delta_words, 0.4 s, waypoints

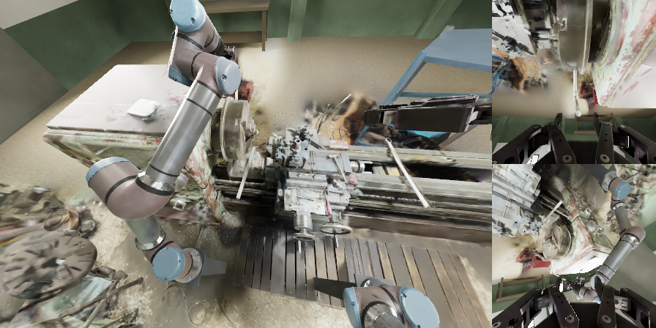R 210 194 220, -63 50 60, -78 -32 -54, 60. L -119 310 744, 11 66 75, -99 0 14, 57. Camera 1162, -6 83 55, 100 7 0

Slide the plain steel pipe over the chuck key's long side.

R right 0 open 1 L right 49 down 67 near 36 cw 14 tipleft 17 open 1
